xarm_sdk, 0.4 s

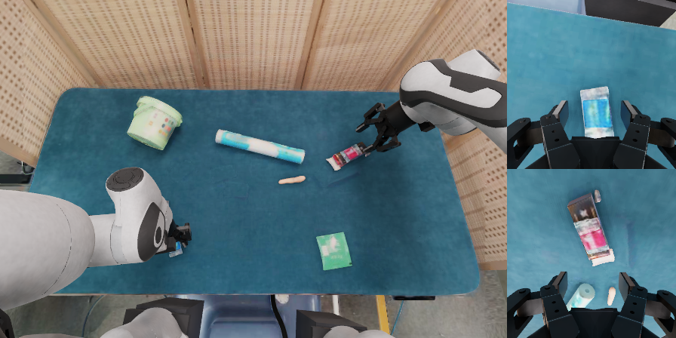R 585 -295 126, -12 43 -90, -97 -25 0, 60. L 235 242 39, -26 -8 -96, -27 96 0, 60. Camera 166 16 846, 37 2 -93, 9 -100 2
right.set_servo_cartesian([584.8, -294.6, 126.4, 179.7, 26.2, -75.4])
right.set_gripper_position(595)
left.set_servo_cartesian([234.8, 242.4, 39.5, -179.7, -15.9, -164.7])
left.set_gripper_position(599)

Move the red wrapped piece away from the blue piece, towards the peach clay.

right.set_servo_cartesian([584.8, -294.7, 126.4, 179.7, 26.3, -75.4])
left.set_servo_cartesian([264.4, 263.8, 71.1, -182.3, -12.2, -143.7])
left.set_gripper_position(602)
